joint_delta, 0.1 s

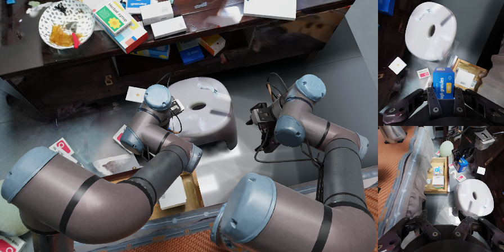R joints 51 -90 133 -115 -75 50, 362 -287 512, -7 38 -92, 100 0 -7, 88. L joints 48 -62 116 -138 -88 -152, 472 14 419, -4 10 -99, -94 -35 0, 45. Camera 67 2 1695, 31 -8 -95, -24 -97 0

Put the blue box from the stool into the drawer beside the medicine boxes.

L560546565392492411499
